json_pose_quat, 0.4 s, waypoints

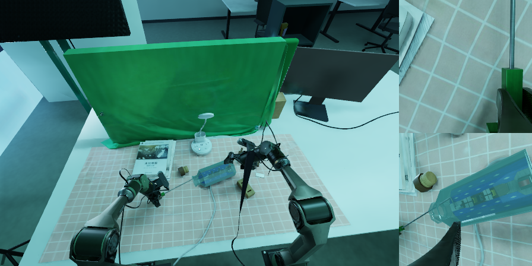R 394 -167 166, 24 48 -84, -6 -86 -51, 99. L 301 223 73, 11 -18 -98, -89 -45 -2, 14. Camera -42 31 916, 66 -4 -75, -8 -100 -2
{"right": {"position": [0.394, -0.167, 0.166], "rotation": [0.259, -0.958, 0.062, -0.110], "gripper": 0.099}, "left": {"position": [0.301, 0.223, 0.073], "rotation": [0.047, 0.845, -0.524, 0.094], "gripper": 0.014}}

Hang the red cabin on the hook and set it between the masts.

{"right": {"rotation": [0.257, -0.958, 0.062, -0.106], "gripper": 0.100}, "left": {"position": [0.318, 0.247, 0.062], "rotation": [0.070, 0.801, -0.587, 0.099], "gripper": 0.000}}
